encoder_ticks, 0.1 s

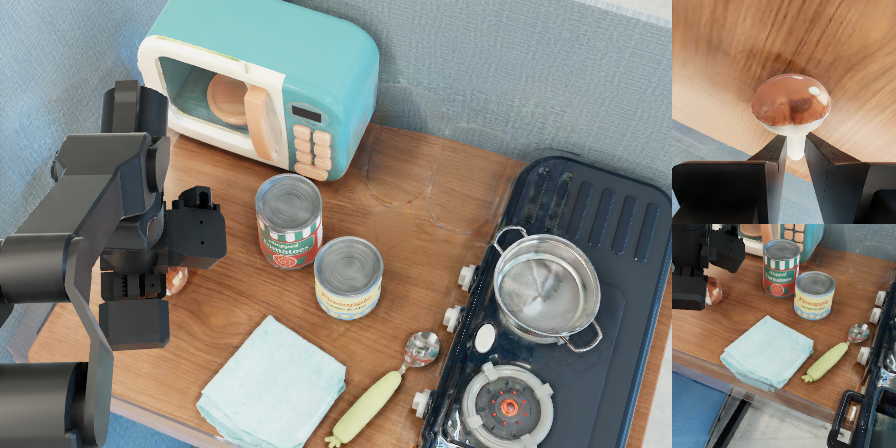R joints 23 108 68 -44 -10 85, 314 166 23, 3 20 -98, -88 -46 -12, 11. Camera 22 -169 850, 45 18 -88, 37 -93 0
2309,3280,2821,1553,1938,3016,11

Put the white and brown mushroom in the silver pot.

2309,3277,2820,1552,1938,3016,0
